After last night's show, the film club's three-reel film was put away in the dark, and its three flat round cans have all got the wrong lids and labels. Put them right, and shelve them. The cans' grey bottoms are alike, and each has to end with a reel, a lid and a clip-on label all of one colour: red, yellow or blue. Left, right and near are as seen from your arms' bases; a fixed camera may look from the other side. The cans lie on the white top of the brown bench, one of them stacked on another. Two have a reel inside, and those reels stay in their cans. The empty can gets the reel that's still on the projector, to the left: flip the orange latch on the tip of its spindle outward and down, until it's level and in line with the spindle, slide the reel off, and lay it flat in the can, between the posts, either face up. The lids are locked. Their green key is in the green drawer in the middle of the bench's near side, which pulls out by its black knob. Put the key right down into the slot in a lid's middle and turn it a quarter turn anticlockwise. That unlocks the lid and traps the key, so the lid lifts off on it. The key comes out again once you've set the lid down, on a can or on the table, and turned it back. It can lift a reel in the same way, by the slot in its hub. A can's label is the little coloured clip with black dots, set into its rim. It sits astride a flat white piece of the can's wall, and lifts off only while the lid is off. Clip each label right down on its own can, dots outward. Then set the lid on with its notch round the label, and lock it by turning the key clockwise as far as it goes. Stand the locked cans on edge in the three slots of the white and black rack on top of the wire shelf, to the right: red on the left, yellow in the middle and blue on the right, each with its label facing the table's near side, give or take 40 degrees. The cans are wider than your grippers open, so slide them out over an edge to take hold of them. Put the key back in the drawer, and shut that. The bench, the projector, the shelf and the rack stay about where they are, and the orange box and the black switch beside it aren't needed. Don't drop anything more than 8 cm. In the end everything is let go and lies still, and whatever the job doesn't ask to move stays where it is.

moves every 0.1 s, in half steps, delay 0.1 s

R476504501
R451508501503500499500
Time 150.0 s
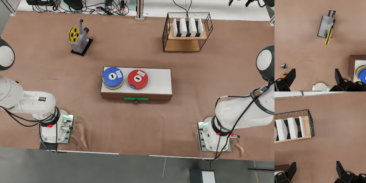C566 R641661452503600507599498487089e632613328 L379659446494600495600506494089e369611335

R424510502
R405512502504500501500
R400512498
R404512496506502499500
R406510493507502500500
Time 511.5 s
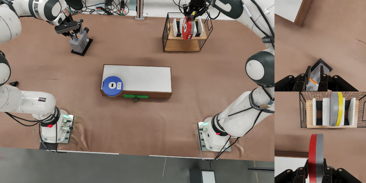C566 R580677444499600499600501502033e620615331 L402707436500600500408500461026e371610322

R496522618
R501518597501506496490e456550591
R502526598497506493490e458558599
R501530597496504495490
R501534604495504497490
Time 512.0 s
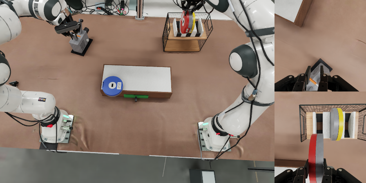C566 R579680459499600502600501502033e613621342 L402707436500600500408500461026e371610322

R501530585495504497490
R500538579495504497490
R500540572
R500540565
R502534554
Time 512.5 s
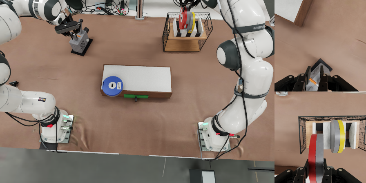C566 R579684471499600501600501502033e609630354 L402707436500600500408500461026e371610322

R505534547
R506532542
R506530538
R507530533
R508530532
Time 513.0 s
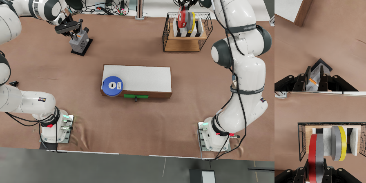C566 R578688477500600501600500502033e607636361 L402707436500600500408500461026e371610322

R507532529
R507532529
R508530527
R509526523
R509522518
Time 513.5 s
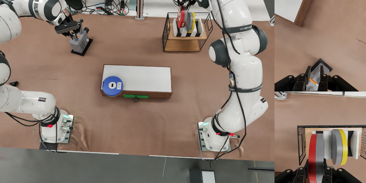C566 R578690480500600501600500502033e607639364 L402707436500600500408500461026e371610322

R509520516
R508520513
R508516513
R504510512
R500500507
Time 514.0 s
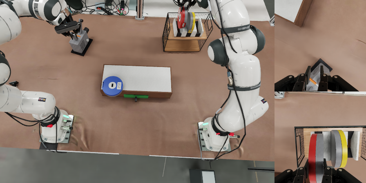C566 R580693482500600499600500501033e607642367 L402707436500600500408500461026e371610322

R496496502
R496496499
R497496498
R498496496
R499498497
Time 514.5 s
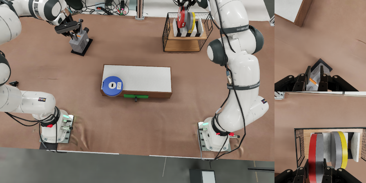C566 R579693483500600499600500501033e607643368 L402707436500600500408500461026e371610322

R499498497
R499498497
R499498497
R499498497
R499498497
R499498497
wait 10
R502500501501498503490
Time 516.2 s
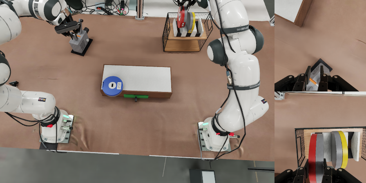C566 R579692483500600499600500500033e607643368 L402707436500600500408500461026e371610322

R503498502
R503504502
R503510502
R502516504
R502520504
R499518504
R498520506504498505490
R498522506502498504490
R499524504
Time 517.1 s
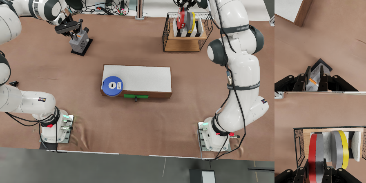C566 R579694482499600499600501499033e607643368 L402707436500600500408500461026e371610322

R501524506
R501528506
R500526507
R500526507
R500524507503496502490
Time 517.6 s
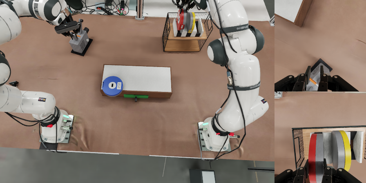C566 R579698482499600498600501499033e607642367 L402707436500600500408500461026e371610322

R500522507503496502490
R501522506503496502490
R501522506503496502490
R501522506503496502490
R501524506503496502490
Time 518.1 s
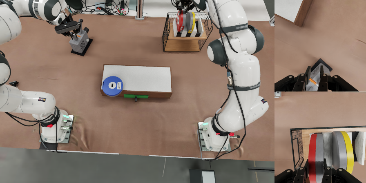C566 R579701483499600498600501499033e607642367 L402707436500600500408500461026e371610322

R501526506503496502490
R501528506503496502490
R501528506503494502490
R499526504503494502490
R499522504503494502490
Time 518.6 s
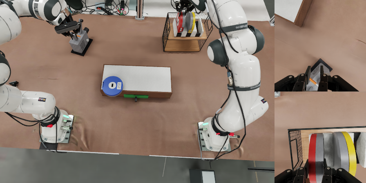C566 R579705483498600498600502499033e607642367 L402707436500600500408500461026e371610322

R499520504
R499522504
R499520504
R499520502
R499520502
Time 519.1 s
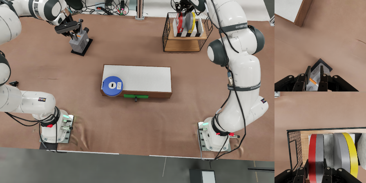C566 R579706484498600499600502499033e607641366 L402707436500600500408500461026e371610322

R499520502
R499518502
R499518502
R498518499
R498518499
R500500500500500500490
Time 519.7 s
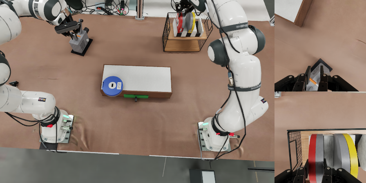C566 R580706484498600500600502500033e607641366 L402707436500600500408500461026e371610322

hold
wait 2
R500502500
R500504500
R500504500500500500515
R500504500500500500515
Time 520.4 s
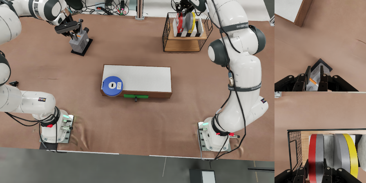C566 R580706484497600500600503501033e607640366 L402707436500600500408500461026e371610322

R500504500500500500515
R500504500500500500510
hold
R498496503
R498496503
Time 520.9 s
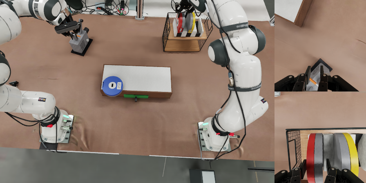C566 R580707483498600499600502501048e607640365 L402707436500600500408500461026e371610322

R498496503
R499496502
hold
hold
R502474501
R502450501
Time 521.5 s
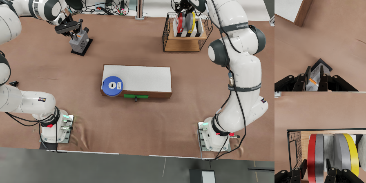C566 R579707484497600500600503501048e607640365 L402707436500600500408500461026e371610322

R503414485
R505390467
R496398445496498495500
R489418430497494491500
R478442421497492486500
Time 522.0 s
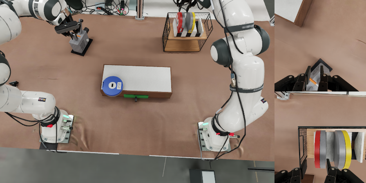C566 R577691480495600502600504503048e608637362 L402707436500600500408500461026e371610322

R484472437497494486500
R472494441497490483506
R464506445496486478506
R452510446496480473506
R440510446497476472500
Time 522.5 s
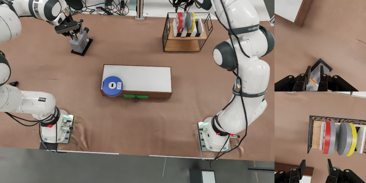C566 R569685470502600502599498512054e605631355 L402707436500600500408500461026e371610322

R434508447497474472500
R438508452497474472500
R441508456497472472506
R440508460498470470506
R443510467500472471506
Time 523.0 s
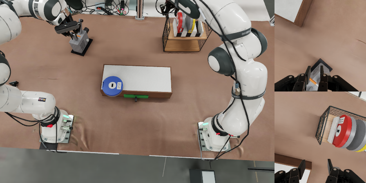C566 R553686458515599502594486530057e598631351 L402707436500600500408500461026e371610322

R440512467503470471500
R438514466503470471500
R443512467503472471500
R442512464503472471500
R443512462504470472500
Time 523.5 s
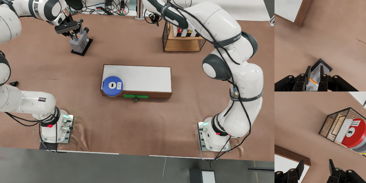C566 R539688448527596507584473547060e591633347 L402707436500600500408500461026e371610322

R447512465504472472500
R446512462504472472500
R446514459506470473500
R447514460506472473500
R447518457506472473500
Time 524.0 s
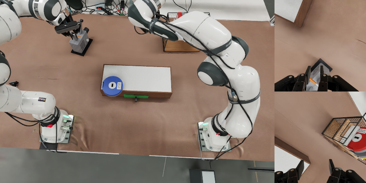C566 R526691438537592516569462562060e585635343 L402707436500600500408500461026e371610322

R449522454507470471500
R452522456509472472500
R452524453509472472500
R452524453509470475500
R453524455509470475500e477510477
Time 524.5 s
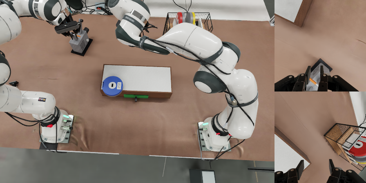C566 R513695427544586527550452572060e579637337 L402707436500600500408500461026e371610322

R453526455511470476500
R449528454512470479500
R451530455512470479500
R449530454513470480500
R447532453513468480500
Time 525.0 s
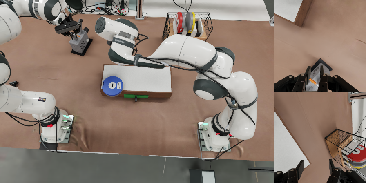C566 R503699414547579540529444577060e575637331 L402707436500600500408500461026e371610322

R447532453513468480500
R464524471511478483500
R466524472512478486500
R461526472513476484500
R453530462514472483500
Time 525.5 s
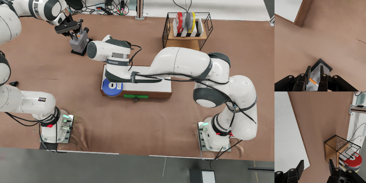C566 R494705402546572551510438578060e572638324 L402707436500600500408500461026e371610322

R464526471512478486500
R461528465513478487500
R459528463513476487500
R453532455516472487500
R463526468513478487500
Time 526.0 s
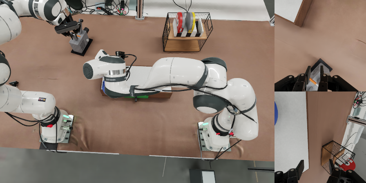C566 R486710392543566562493434575060e570639319 L402707436500600500408500461026e371610322

R462528463513478487500
R461530462515478488500
R454534453515474488500
R464528467514480490500
R463528461514478490500
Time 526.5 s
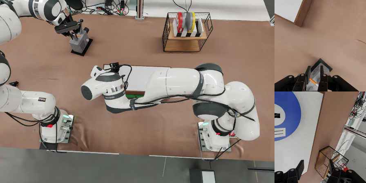C566 R480716380537560571477432569060e568640313 L402707436500600500408500461026e371610322

R460530459516478491500
R457534450517474489500
R465528462514480493500
R464530460514480493500
R462530456516478494500
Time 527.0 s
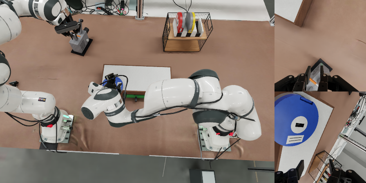C566 R474722369529554579463430561060e566643308 L402707436500600500408500461026e371610322

R458534448517476492500
R466528461515480496500
R465530455516480494500
R463532454518480495500
R459534449518478495500
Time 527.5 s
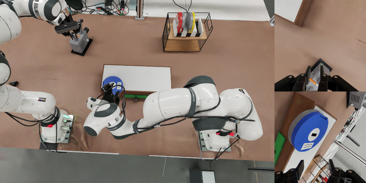C566 R468727357520548585451429551060e564645302 L402707436500600500408500461026e371610322

R466530458517482497500
R467528463517484497500
R470524473516486498500e481534489
R471520478514488500500e481532492
R475516483513492499500
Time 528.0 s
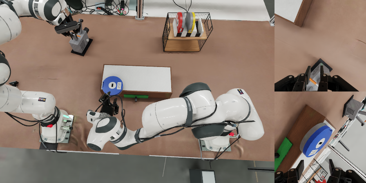C566 R464732347511542590442429540060e562649297 L402707436500600500408500461026e371610322

R479512488512496501500
R481508492512496501500
R480504494512498501500
R480504494513498502500
R480504494513498502500
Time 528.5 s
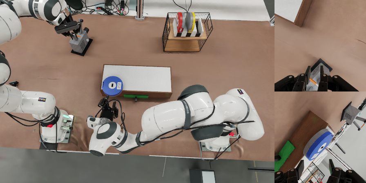C566 R462735343507540592439429535060e561651296 L402707436500600500408500461026e371610322

R481504492513498502500
R485502497512500501500
R486498503511502502500
R487496508511502502500
R486494510511502502500
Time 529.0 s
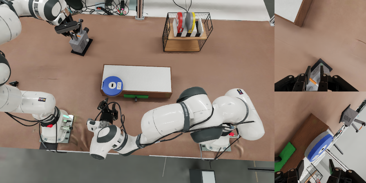C566 R461736340505538592437429533060e561652295 L402707436500600500408500461026e371610322

R488494511511502502500
R489496509508502503500
R490500508508502503500
R492502504
R496502502
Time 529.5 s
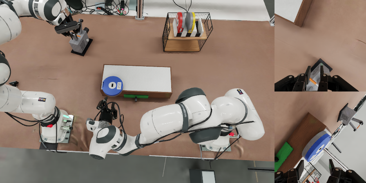C566 R460736341505535594438428530060e560654294 L402707436500600500408500461026e371610322

hold
hold
hold
hold
hold
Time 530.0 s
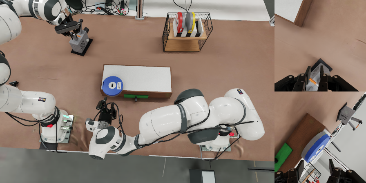C566 R459736341506534594439427530060e559655294 L402707436500600500408500461026e371610322

hold
hold
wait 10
R500502500495484456500
R498502499494468412500
R497500501492458382500
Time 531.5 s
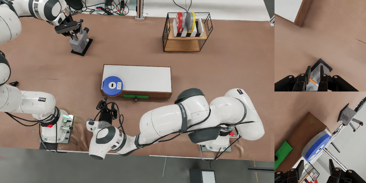C566 R460736341506534594430434528060e559655295 L402707436500600500408500461026e371610322

R496498502495466406500
R494500501495464398500
R494500501494458383500
R493502500493452366500
R492504502493450363500
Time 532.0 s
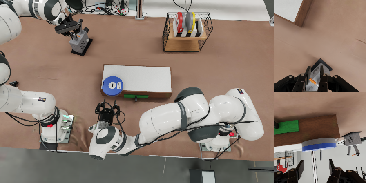C566 R460735341505534594400498506060e559655296 L402707436500600500408500461026e371610322

R492506502495464396500
R492508502496462394500
R492508502495458381500
R492510502493452366500
R493512503494450357500
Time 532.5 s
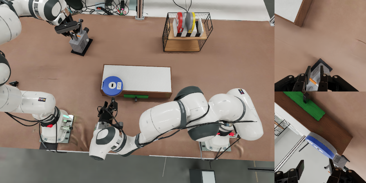C566 R460734341505535594429567478060e559655297 L402707436500600500408500461026e371610322

R495514504495450360500
R495514504497464397500
R496514502498478438500
R496514502499490468500
R496512502501496484500
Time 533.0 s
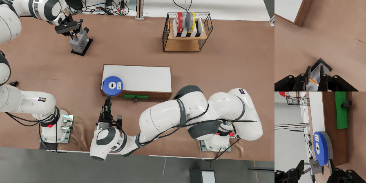C566 R460735341505535594492593465060e559655298 L402707436500600500408500461026e371610322

R496510502502498489500
R495510504501500491500
R495510504502500494500
R493510503
R493508503
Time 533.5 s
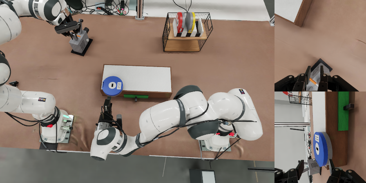C566 R460735341505535594497594465060e559655298 L402707436500600500408500461026e371610322

R493506500
R493502500
R493498500
R496498499
hold
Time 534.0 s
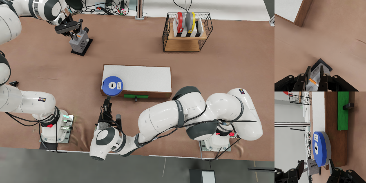C566 R459736341505534594498594466060e558657298 L402707436500600500408500461026e371610322

hold
hold
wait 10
R505516503514500497500
R504534508528500497500
R503550514541500496500
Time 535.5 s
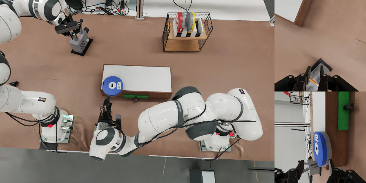C566 R460737342506532595499595468060e557659298 L402707436500600500408500461026e371610322

R498564518549500499500
R492562531548502500500
R490554544544502503500
R488532557530502505500
R487512566517500507500
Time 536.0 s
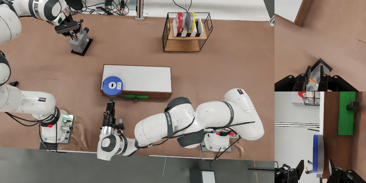C566 R462748347507505600504600494060e552674293 L402707436500600500408500461026e371610322

R488494569507500507500
R490486570503500507500
R490490551498498506500
R490496534497498505500
R491498518497496505500
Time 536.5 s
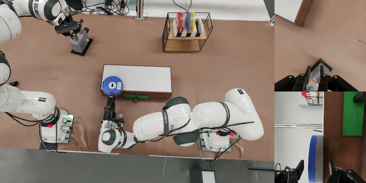C566 R462749357509498600503600502060e551680295 L402707436500600500408500461026e371610322

R490498508497496505500
R488498507497496505460
R488498507497496505460
R491496506497496505460
R496496507498498503460
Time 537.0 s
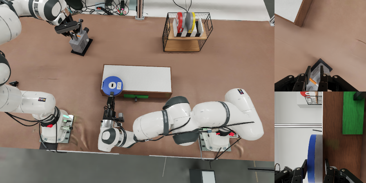C566 R461749358508499600502600501038e551680296 L402707436500600500408500461026e371610322

R500498507499498502468
R503500507500500500468
R504500505500500500468
R505500503
R503500502
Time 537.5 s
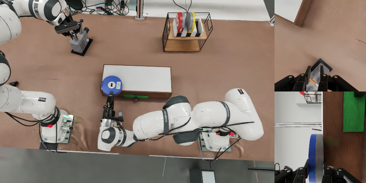C566 R460749358507500600501600500033e551679296 L402707436500600500408500461026e371610322

R504500501
hold
R502480497
R502462494
R499430490
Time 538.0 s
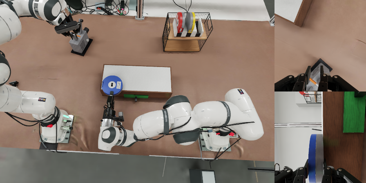C566 R461748359507500600501600500033e551677296 L402707436500600500408500461026e371610322

R499404487
R499378483
R500362478
R503394478504500541490
R506432480509500588490
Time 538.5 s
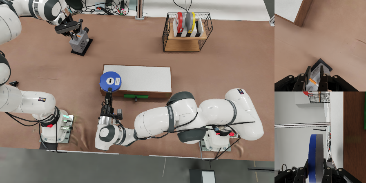C566 R460732358507501600495600499033e553668297 L402707436500600500408500461026e371610322

R508468484512502623490
R507492486514502634490
R503500488510504600490
R501496488511504603490
R496492488511504618490
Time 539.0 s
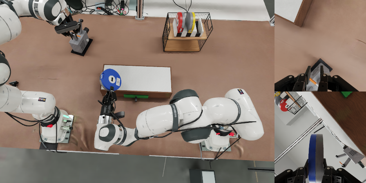C566 R461727358506501600431572503033e555662297 L402707436500600500408500461026e371610322

R496492488512504638490
R496492485511504639490
R496492485508504604490
R496492485506504607490
R496490485507504620490
